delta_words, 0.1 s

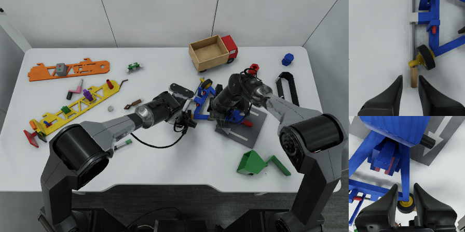R 113 796 352, -29 96 1, -5 0 -100, 25. L -4 789 335, 11 96 25, 88 2 -48, 25. Camera 847, -2 92 40, 100 2 0

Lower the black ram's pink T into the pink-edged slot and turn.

R right 18 up 44 near 4 tipaway 5 ccw 4 tipright 1 open 40 L left 20 up 28 near 11 tipaway 1 cw 6 tipleft 1 open 13
